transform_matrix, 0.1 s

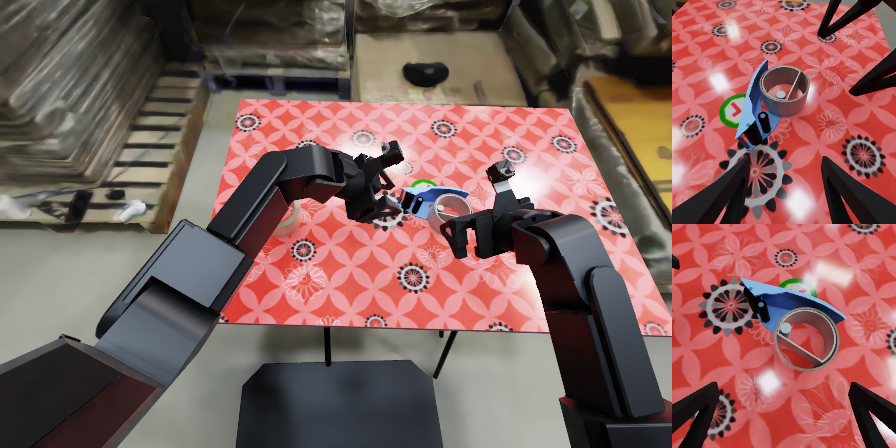R 476 -229 113, 61 18 -77, 29 -96 0, 99. L 529 -94 113, 8 -82 -57, -99 -10 0, 55. Base. Camera 214 27 576, 49 -3 -87, -2 -100 2
right matrix: 0.736 0.287 0.613 0.476 0.222 -0.958 0.183 -0.229 0.639 0.001 -0.769 0.113; gripper: 0.099
left matrix: 0.053 -0.995 0.084 0.529 -0.569 -0.100 -0.816 -0.094 0.820 -0.004 -0.572 0.113; gripper: 0.055
base: 0.000 0.000 0.000

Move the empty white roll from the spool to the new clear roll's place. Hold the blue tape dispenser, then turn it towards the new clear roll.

right matrix: 0.735 0.287 0.614 0.476 0.221 -0.958 0.183 -0.229 0.641 0.001 -0.768 0.113
left matrix: 0.054 -0.995 0.084 0.529 -0.569 -0.100 -0.816 -0.093 0.820 -0.004 -0.572 0.113; gripper: 0.056
base: 0.010 0.003 0.000
